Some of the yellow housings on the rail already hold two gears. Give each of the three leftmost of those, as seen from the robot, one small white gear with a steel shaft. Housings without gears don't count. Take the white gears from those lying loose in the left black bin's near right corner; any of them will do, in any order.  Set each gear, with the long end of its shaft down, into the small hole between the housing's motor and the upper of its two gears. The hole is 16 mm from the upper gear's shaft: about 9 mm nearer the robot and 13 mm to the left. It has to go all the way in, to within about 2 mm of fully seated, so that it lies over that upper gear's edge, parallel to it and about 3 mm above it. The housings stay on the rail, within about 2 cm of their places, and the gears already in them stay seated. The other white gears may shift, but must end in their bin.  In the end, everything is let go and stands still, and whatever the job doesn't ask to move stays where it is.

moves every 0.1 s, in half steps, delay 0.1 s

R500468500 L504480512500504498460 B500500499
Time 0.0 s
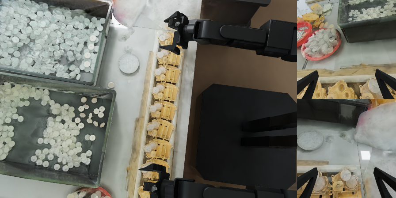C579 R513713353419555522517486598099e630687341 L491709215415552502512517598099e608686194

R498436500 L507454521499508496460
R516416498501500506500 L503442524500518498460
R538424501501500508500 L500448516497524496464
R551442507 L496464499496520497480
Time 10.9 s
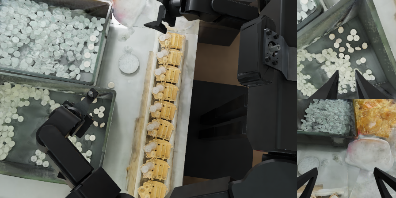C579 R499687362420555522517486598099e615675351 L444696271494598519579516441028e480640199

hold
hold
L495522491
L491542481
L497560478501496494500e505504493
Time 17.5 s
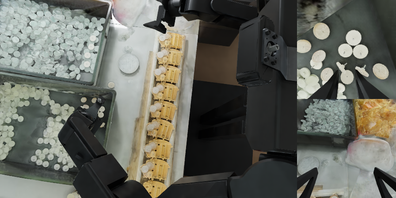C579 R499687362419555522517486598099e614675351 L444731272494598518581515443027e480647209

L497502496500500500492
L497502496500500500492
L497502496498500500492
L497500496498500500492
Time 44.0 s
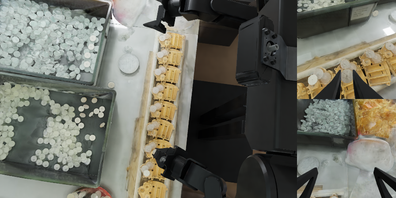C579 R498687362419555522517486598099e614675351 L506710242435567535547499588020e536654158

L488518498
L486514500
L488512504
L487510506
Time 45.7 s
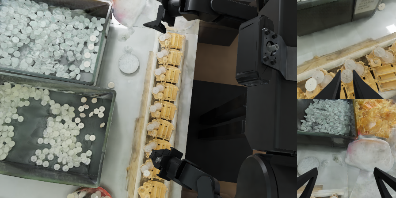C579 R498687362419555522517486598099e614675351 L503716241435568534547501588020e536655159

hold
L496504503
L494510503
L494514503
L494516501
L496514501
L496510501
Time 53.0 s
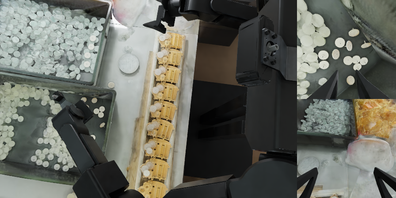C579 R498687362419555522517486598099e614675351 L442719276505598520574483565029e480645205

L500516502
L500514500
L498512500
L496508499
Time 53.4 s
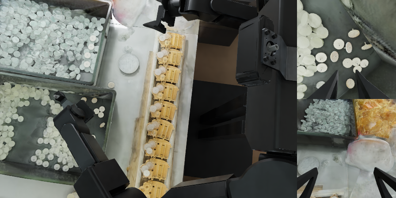C579 R498687362419555522517486598099e614675351 L442722276506598520574482565029e480646206

L498504498
hold
hold
L498508502
L501514504
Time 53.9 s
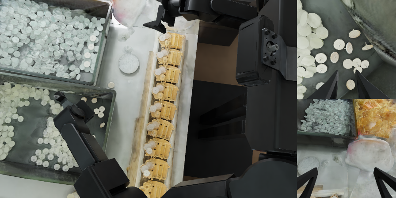C579 R498687362419555522517486598099e614675351 L442722276505598520574483565029e480646207

L505520505
L504520503
L502520502
L500518502
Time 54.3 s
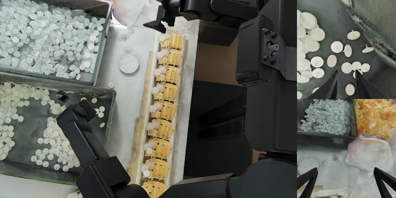C579 R498687362419555522517486598099e614675351 L443726278505598520574483565029e481647208

L501516504
L500514502
L500516500
L500516498
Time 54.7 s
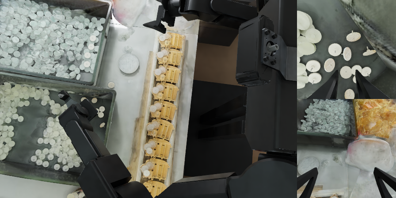C579 R498687362419555522517486598099e614675351 L443729278505598520574483565029e481648210

L500516500
L498514502
L498510500
L498504498
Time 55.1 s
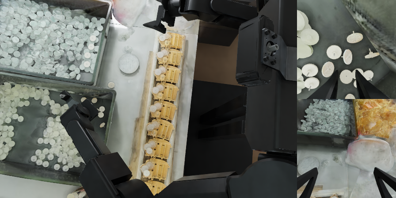C579 R498687362419555522517486598099e614675351 L444731279506598520574483565029e481649211

L498502498
hold
hold
hold
hold
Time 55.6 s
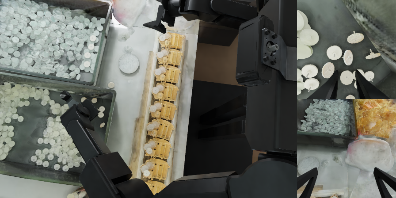C579 R498687362419555522517486598099e614675351 L444731279505598519574483565029e481649212

hold
L498500500500500500495
L498500500500500500495
L498500500500500500492
L500498500500500500492
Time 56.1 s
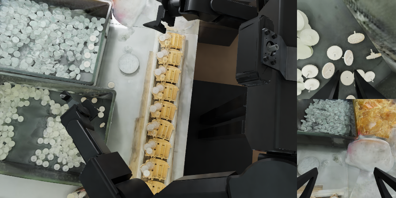C579 R498687362419555522517486598099e614675351 L443731279505598519574483565023e481649212

L500498500500500500492
L500498500500500500492
L500498500500500500495
L498498500500500500495
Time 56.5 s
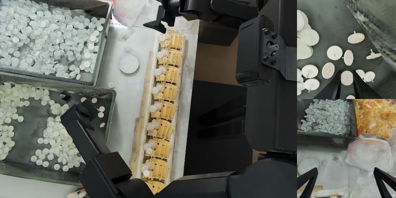C579 R498687362419555522517486598099e614675351 L443731279505598519574483565020e481649212

L498500500500500500506
hold
hold
hold
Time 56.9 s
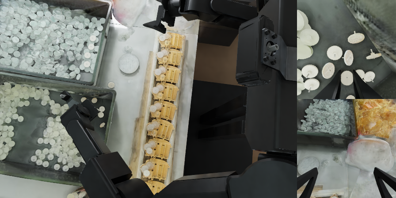C579 R498687362419555522517486598099e614675351 L443731279505598519574483565020e481649211

L500482500
L502464500
L512432496511496509500
L517406490520492517500
L527392476527490521500
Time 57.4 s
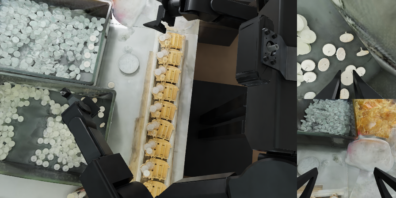C579 R499687363420555522517486598099e614675351 L445721279500597523573484567020e483648205

L542396482529492522500
L559400486529494522500
L562398484528494525500e563514413
L567428475523494523500e570522422
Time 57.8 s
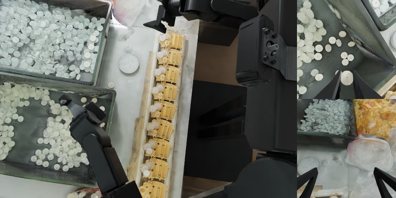C579 R499687363420555522517486598099e614675351 L452703275481590539569485570020e491649187

L575456476524494517500
L573476470518494514500
L568486465514492514500
L566490465517492518500
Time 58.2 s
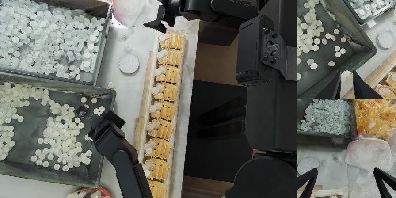C579 R499687362420555522517486598099e614675351 L464697271467581549567483572020e504652175

L572498464516494514500
L571508460512494513500
L565510461512492517500
L568516463514492514500e581506459
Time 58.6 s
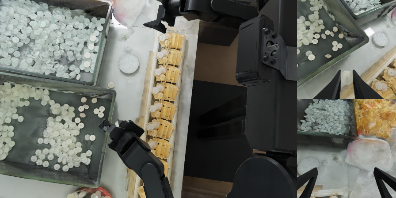C579 R499687362420555522517486598099e614675351 L475698266456571555566483574020e516654167

L572524462512492513500e584504461
L565524461512490515500
L562524463512492513500
L557526462508492511500
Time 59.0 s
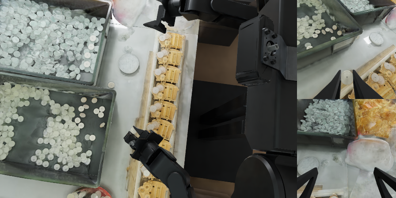C579 R499687362420555522517486598099e614675351 L490702260444557560562481576020e532656160

L548526463506494511500
L542524470505496507500
L532526469501496508500
L527522474499496506500
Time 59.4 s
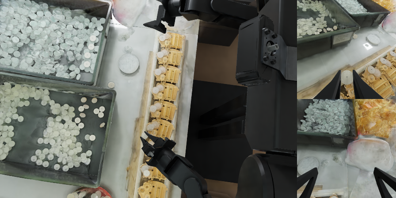C579 R499687362420555522517486598099e614675351 L497704256436546561561481577020e541655158

L522524481
L515522488498498502500
L509520491
L511524492
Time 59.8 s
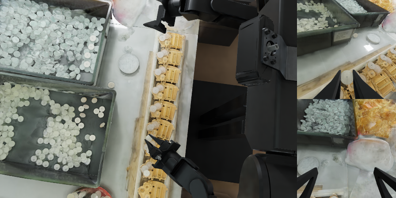C579 R499687362420555522517486598099e614675351 L500707254435545561560482578020e543655157

L511520494498500502500
L512518498
L512518500500500500500
L508510499e514506502
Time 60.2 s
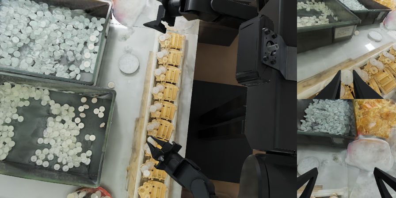C579 R499687362420555522517486598099e614675351 L501709254433544560560483578020e545656157

L504506497
L499504496
L496502497
L496502499
